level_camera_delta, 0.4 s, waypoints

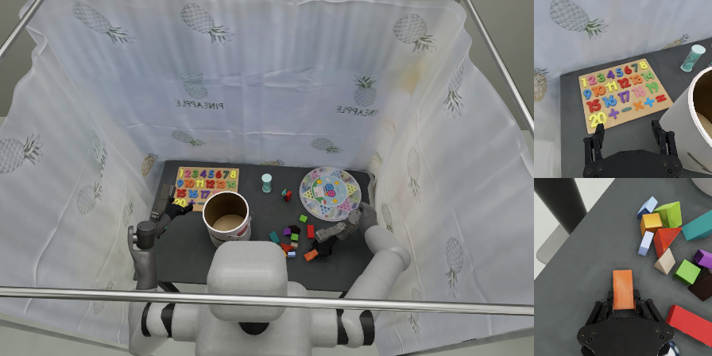R 202 1349 464, -63 71 -33, -47 0 88, 29. L -339 1155 605, 23 58 78, 96 1 -29, 72. Camera 1366, 0 85 53, 100 0 0

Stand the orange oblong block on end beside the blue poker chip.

R500492500500500500485
